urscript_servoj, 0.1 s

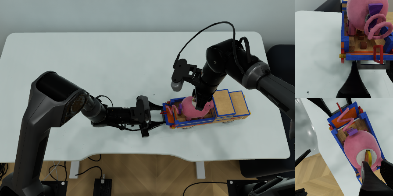R joints 26 97 -68 2 64 -45, 283 -159 219, 1 0 -100, 94 -34 1, 23. L joints -33 136 -48 50 -63 -5, 265 -50 90, 15 -93 -34, -99 -15 -1, 50. Camera -3 6 854, 40 -1 -92, 0 -100 1
servoj([0.4512, 1.6877, -1.1896, 0.0283, 1.1227, -0.7927]) # right
rq_move(197) # right
servoj([-0.5681, 2.3698, -0.8353, 0.8701, -1.1013, -0.0836]) # left
rq_move(128) # left

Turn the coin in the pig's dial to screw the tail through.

servoj([0.4477, 1.7020, -1.1553, 0.0249, 1.0857, -0.8038]) # right
rq_move(200) # right
servoj([-0.5709, 2.3702, -0.8325, 0.8696, -1.0760, -0.0863]) # left
rq_move(238) # left
